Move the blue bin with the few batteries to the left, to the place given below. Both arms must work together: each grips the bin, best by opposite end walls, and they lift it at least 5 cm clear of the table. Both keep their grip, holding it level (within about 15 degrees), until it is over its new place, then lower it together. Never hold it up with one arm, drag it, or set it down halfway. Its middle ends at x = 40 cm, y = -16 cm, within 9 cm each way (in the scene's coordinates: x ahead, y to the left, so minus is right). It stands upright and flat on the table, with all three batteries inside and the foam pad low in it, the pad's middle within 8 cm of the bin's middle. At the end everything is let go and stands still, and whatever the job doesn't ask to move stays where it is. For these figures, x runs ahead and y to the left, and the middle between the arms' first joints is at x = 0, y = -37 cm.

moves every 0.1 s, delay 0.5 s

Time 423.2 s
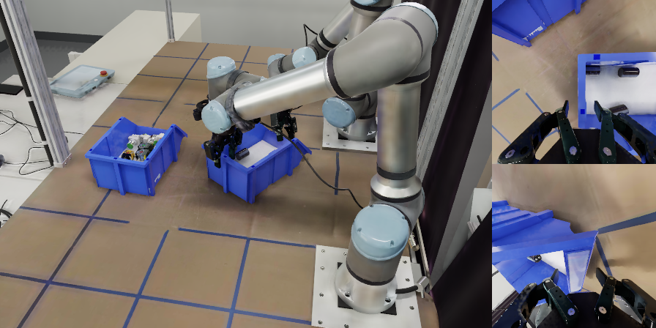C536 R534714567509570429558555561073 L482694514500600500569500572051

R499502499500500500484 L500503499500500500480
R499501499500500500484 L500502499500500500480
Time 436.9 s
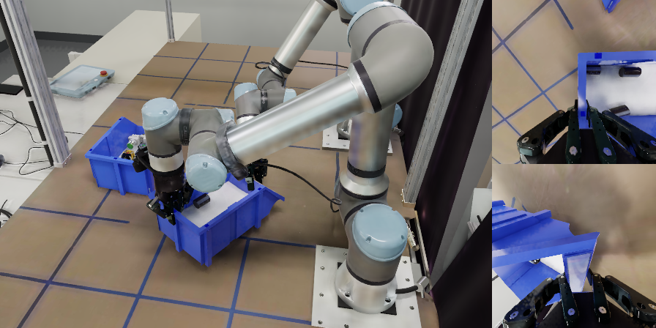C536 R505709498509570429558554561042 L453690446500600500570500572017

R502506500 L500507500
R502506500 L500507500
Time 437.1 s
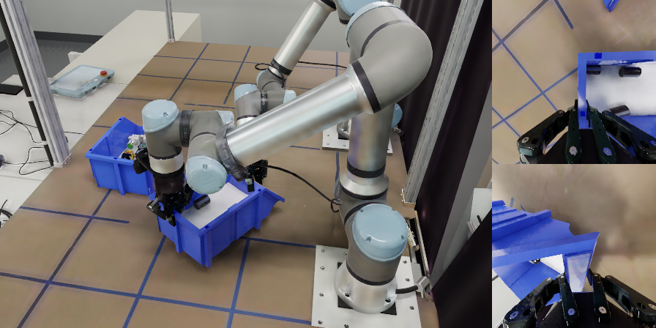C536 R505710498509570429558554561042 L453691446500600500570500572017

R502504500 L500505499
R501504500 L500505499
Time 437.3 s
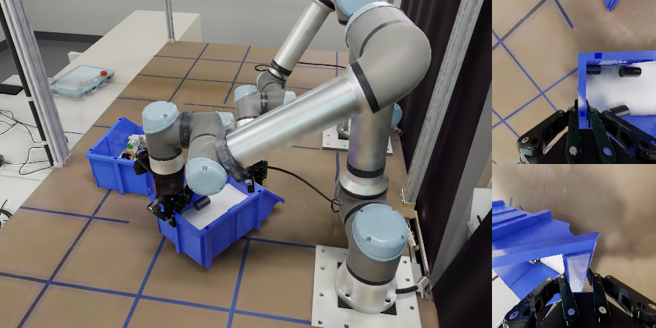C536 R505711498509570429558554561042 L453691446500600500570500572017

R501504499 L500505499
R501504499 L500505499
